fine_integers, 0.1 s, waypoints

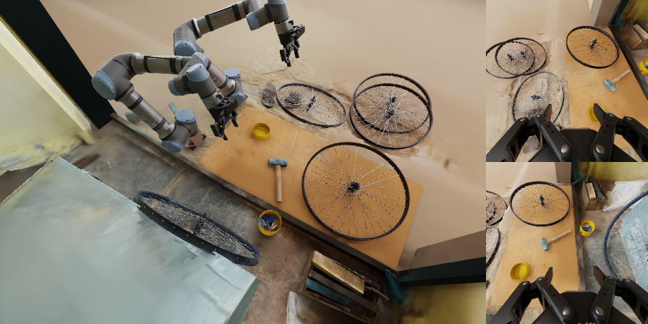R 390 -271 415, 47 3 -88, 9 -100 1, 88. L 384 293 448, 49 1 -87, 0 -100 -1, 87. Camera 808 -764 1251, -30 41 -86, 81 59 0
38962,-27128,41450,-30325,-1376,-7578,8760,38407,29292,44777,-30255,49,-7909,8733

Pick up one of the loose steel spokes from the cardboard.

43182,-20943,34486,-28741,-6495,-7264,7221,41217,34392,44618,-30189,178,-8085,8733
